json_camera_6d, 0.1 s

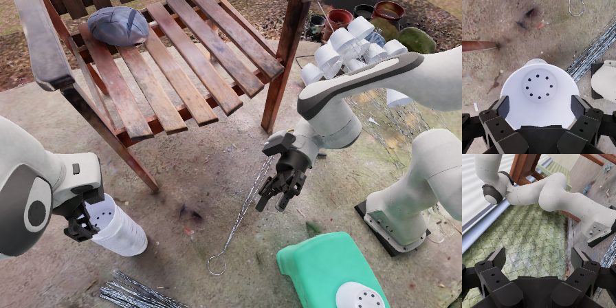R 91 130 615, -52 75 -41, -41 20 89, 85. L -316 133 580, -1 49 87, 34 82 -46, 80. Camera 969, 0 -48 -88
{"right": {"position": [0.091, 0.130, 0.615], "rotation": [-0.747, -0.633, -0.201, -0.410, 0.200, 0.890], "gripper": 0.085}, "left": {"position": [-0.316, 0.133, 0.580], "rotation": [0.940, -0.294, 0.173, 0.341, 0.821, -0.458], "gripper": 0.080}}

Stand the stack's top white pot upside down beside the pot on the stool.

{"right": {"position": [0.091, 0.130, 0.615], "rotation": [-0.747, -0.633, -0.203, -0.412, 0.200, 0.889], "gripper": 0.085}, "left": {"position": [-0.270, 0.145, 0.560], "rotation": [0.915, -0.356, 0.189, 0.402, 0.778, -0.482], "gripper": 0.080}}
